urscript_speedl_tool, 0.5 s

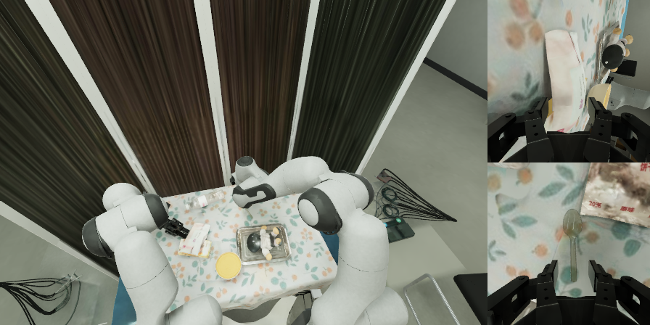R -20 1016 630, -1 100 -1, 86 1 52, 38. L -326 1045 484, 84 47 -28, 48 -87 -3, 50. Camera 1092, -2 74 67, 100 3 0

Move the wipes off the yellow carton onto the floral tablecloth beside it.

speedl(in_tool([0.000, 0.000, 0.000, 0.00, 0.00, 0.00]), a=5) # right
rq_move(140) # right
speedl(in_tool([0.001, 0.000, 0.000, 0.00, 0.00, 0.00]), a=5) # left
rq_move(106) # left
